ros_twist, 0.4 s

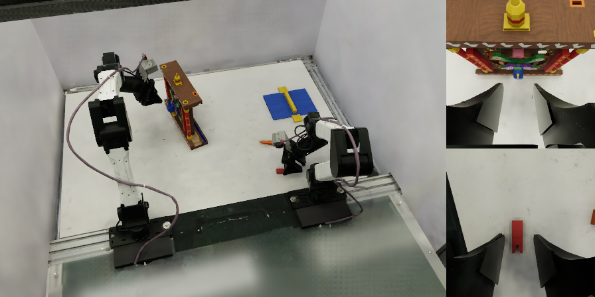R 140 -233 34, 15 68 -72, 98 -21 1, 44. L 439 176 200, 21 -86 -46, -97 -24 0, 46. Camera -595 162 1148, 61 -14 -78, -22 -98 0

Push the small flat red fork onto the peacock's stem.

right_twist: {linear: {x: 0.001, y: 0.001, z: -0.002}, angular: {x: 0.01, y: -0.01, z: 0.00}}
right_gripper: {position: 0.044}
left_twist: {linear: {x: 0.000, y: 0.000, z: 0.000}, angular: {x: 0.00, y: 0.00, z: 0.00}}
left_gripper: {position: 0.046}
